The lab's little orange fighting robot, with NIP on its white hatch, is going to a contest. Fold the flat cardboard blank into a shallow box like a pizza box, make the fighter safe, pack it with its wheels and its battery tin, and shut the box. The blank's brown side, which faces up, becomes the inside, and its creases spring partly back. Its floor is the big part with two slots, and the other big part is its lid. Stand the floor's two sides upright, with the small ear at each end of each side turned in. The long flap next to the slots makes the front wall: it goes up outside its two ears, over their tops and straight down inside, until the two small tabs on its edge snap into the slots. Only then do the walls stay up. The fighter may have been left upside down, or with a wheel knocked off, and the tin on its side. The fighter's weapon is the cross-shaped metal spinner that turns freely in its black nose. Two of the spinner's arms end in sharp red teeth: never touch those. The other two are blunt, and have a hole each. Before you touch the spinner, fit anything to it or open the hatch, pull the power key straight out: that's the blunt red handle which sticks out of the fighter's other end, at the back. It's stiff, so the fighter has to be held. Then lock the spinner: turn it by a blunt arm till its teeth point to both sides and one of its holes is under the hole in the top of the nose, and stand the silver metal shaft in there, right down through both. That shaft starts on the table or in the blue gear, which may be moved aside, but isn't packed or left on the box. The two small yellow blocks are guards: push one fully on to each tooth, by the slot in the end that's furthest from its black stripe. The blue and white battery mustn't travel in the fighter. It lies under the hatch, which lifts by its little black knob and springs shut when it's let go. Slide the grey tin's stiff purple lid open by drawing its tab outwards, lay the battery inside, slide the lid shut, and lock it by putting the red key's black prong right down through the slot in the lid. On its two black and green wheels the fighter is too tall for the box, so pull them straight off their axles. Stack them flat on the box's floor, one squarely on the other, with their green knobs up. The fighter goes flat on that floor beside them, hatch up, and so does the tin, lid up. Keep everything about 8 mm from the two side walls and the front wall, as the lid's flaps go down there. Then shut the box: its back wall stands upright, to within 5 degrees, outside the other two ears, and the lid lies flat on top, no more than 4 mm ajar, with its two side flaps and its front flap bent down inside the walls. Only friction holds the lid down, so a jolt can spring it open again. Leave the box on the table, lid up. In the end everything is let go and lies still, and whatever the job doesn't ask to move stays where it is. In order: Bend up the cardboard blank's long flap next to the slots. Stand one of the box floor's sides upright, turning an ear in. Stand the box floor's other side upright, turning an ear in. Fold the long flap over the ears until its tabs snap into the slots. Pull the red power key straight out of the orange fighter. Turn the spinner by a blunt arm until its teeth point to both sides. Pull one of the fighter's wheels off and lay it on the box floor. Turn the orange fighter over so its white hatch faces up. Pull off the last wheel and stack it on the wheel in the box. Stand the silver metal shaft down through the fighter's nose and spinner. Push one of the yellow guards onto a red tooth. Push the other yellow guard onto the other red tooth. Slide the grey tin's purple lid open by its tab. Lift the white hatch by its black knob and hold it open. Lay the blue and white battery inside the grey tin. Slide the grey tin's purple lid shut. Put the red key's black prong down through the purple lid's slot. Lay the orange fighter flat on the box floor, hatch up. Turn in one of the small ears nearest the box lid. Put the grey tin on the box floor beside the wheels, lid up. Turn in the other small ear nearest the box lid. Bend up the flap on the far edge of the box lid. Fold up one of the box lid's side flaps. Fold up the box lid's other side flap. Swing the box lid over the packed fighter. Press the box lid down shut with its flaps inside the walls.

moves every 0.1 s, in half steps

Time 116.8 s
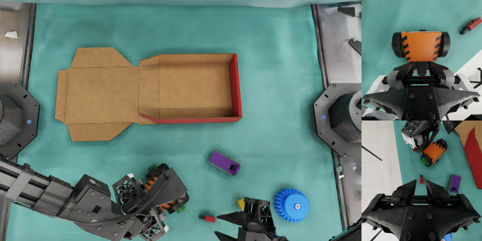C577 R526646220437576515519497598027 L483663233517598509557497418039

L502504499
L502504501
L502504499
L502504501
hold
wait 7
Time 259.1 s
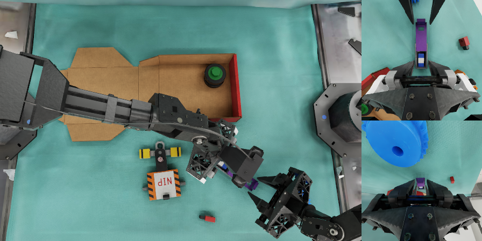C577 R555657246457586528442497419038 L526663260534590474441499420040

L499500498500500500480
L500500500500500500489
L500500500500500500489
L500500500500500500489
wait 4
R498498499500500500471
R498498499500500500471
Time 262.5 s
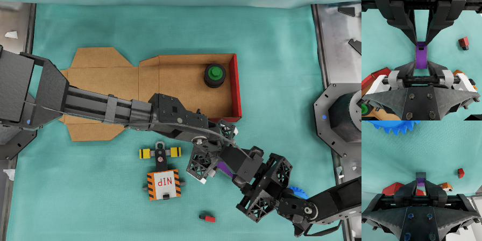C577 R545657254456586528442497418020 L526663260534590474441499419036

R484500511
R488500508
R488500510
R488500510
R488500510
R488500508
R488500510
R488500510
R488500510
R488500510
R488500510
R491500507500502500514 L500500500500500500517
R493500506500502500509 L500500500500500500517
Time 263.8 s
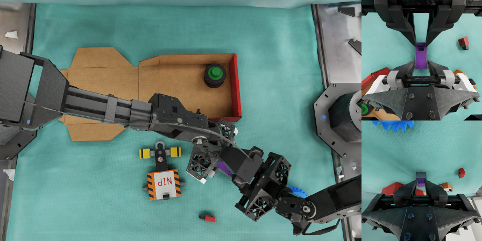C577 R544657254457586528442498418026 L526663260534590474441499420045

R500478500500502500515 L500500500500500500513
R507456488498500501509
R501428460499490504505 L491458505
R494408429498478509500 L482416509
R482430393500462515500 L453388511510518506500
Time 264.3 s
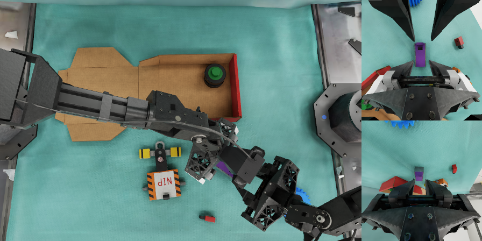C577 R545649251456585528446500416037 L525659260533591473440499420052

R469458369501450518500 L426382511517536510500
R462498365504442520495 L389416504530560518492
R459526370505442519495 L366446496538576523492
R459538408504460513500 L354480489541586526490
R459540445500480506500 L353500488541588528494
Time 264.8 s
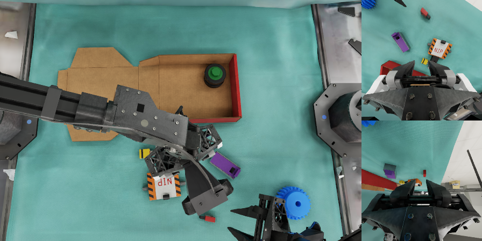C577 R538650228439579511481499402033 L504641261512598484410504457043

R471522473497494503500 L386522495531562522500
R480504487 L421532500521538515500
R485492492 L458538508510516507500
R490488493 L478538510505506505500
R492488492 L488526510
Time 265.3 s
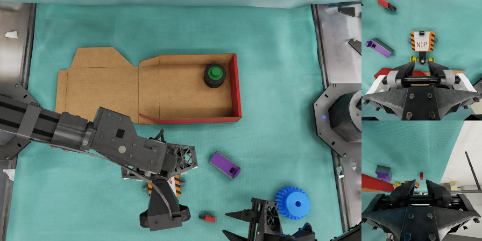C577 R535654226439578510484499401033 L490646259500600496401500487040

R492488492 L490518509
R493490496 L490514509
R495492497 L488514510
R496494499 L488514510
R498496499 L488514510
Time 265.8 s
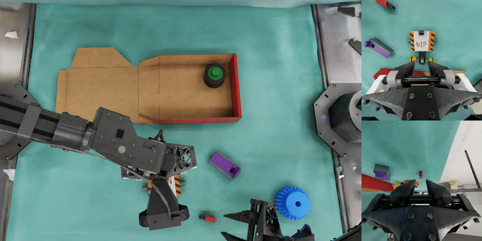C577 R534654225438578509483498401033 L490647260500600497401500487040

L491512507
L495508505
L497504503
L499502502
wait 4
R492510502 L500524500
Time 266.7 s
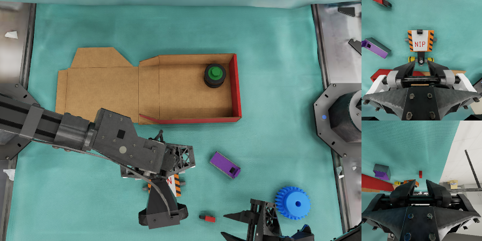C577 R534653225438578509483498401032 L489649260499600497401498487040

R485524504 L501546498
R487524504 L501540496
R486534508 L499534496
R483540507504502499500 L501532496
R487534506 L499526496
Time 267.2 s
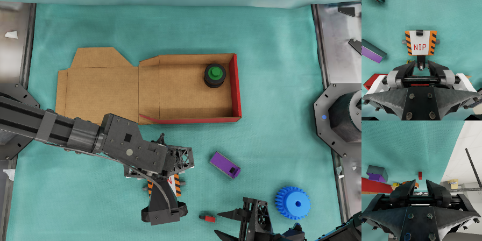C577 R530657226437577509482497402032 L489657260498600497401498487040

R489534505 L499522496
R489532505 L499522496
R489534505 L499522496
R493528506 L499516496
R497520505 L499514496
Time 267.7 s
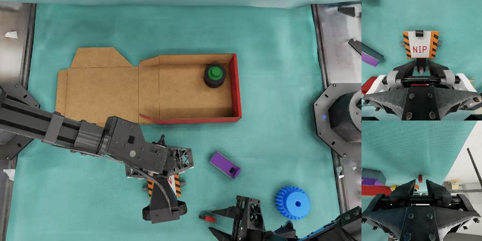C577 R528661226437577509482497402032 L489661260498600497401498487040

R501516502 L499516496
R501514502 L497518497
R501514504 L499518496
R501510504 L499514496
R501506502 L499510496
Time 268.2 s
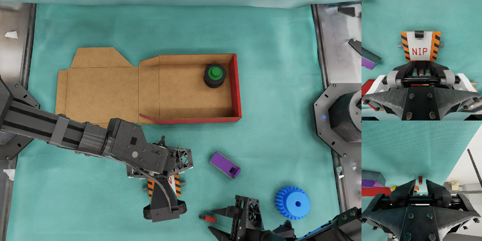C577 R528662226437577510482498402032 L489664260498600497401498487040

L499504496
R500502500500500500468
R500502500500500500468
R500500500500500500481
R502500499500500500490
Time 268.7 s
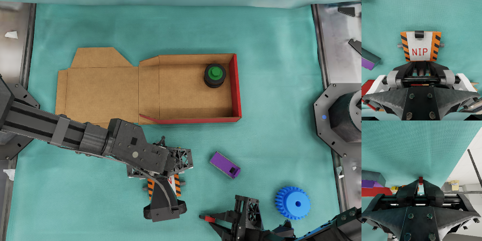C577 R528663226438577510482498402011 L489665260498600497401498487039

R500500500500500500490
R502500499500500500490
L499500498499500498461
L499500498500500500461
L498500499500500500473
L498500499500500500473
L499500498500500500473
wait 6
R501460504 L500462500
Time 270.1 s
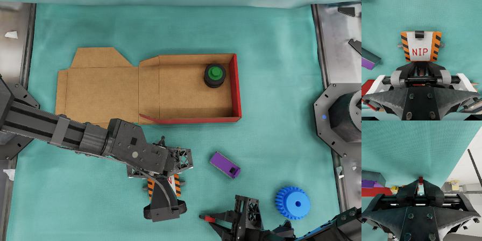C577 R528662227438578510482498402011 L489665260498600497401498486028

R502420506 L500424500
R504408515482518488490 L503392503
R508420523464538477490 L516374504498500492490
R509440533450552469490 L525396530498502492490
R511454538445558466490 L530424556498504492490
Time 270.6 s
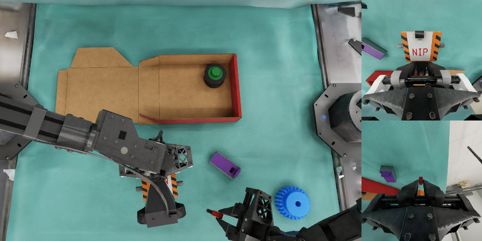C577 R531649231452588506461485409011 L488649262495600498401495488028

R513462538440560465490 L538454589498504492490
R516466535438562466490 L542468611498504492490
R519470536434562467490 L543474621500504492490
R519472538434562467490 L542478619500504494490
R519476538435564469490 L541484617501504496490
